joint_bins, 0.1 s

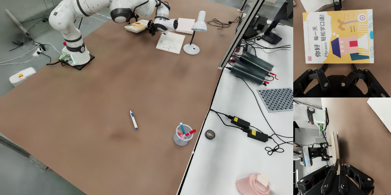R joints 23 65 36 -78 22 108 -33, 254 78 53, -81 28 -51, 48 -18 -86, 11. L joints -59 18 -23 -152 88 154 -144, 73 140 6, 37 -14 -92, -35 -94 1, 88. Camera 861 -1163 862, -24 54 -80, 88 47 6

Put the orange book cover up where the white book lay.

127 130 129 129 130 126 128 53 128 128 128 128 128 128 128 255
